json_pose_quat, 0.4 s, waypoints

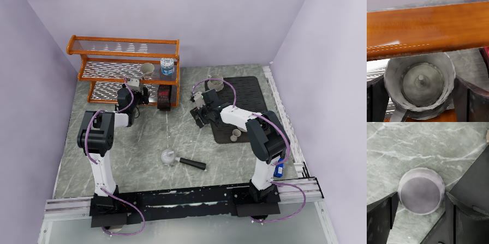R 384 -110 24, 44 35 -83, 60 -80 -1, 62. L 554 200 56, 93 -26 -27, -27 -96 -1, 75. Camera -100 17 957, 45 -3 -89, -7 -100 0
{"right": {"position": [0.384, -0.110, 0.024], "rotation": [0.100, -0.906, -0.303, -0.278], "gripper": 0.062}, "left": {"position": [0.554, 0.200, 0.056], "rotation": [0.080, 0.789, -0.109, 0.600], "gripper": 0.075}}

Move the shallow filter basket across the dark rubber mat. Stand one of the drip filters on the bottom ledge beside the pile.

{"right": {"gripper": 0.045}, "left": {"position": [0.556, 0.199, 0.055], "rotation": [0.081, 0.787, -0.106, 0.603], "gripper": 0.058}}
